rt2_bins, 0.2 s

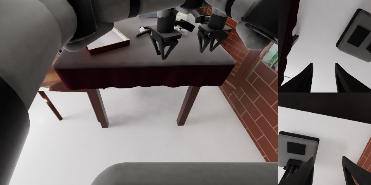R 597 -223 114, 0 0 -100, 24 -97 0, 43. L 528 -25 130, 0 0 -100, -90 -43 0, 34. Base. Camera 65 59 399, 70 0 -72, 0 -100 0

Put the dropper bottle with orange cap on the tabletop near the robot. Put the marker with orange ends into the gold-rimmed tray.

0 128 128 128 128 128 128 132 128 128 128 128 128 128 157 136 128 128
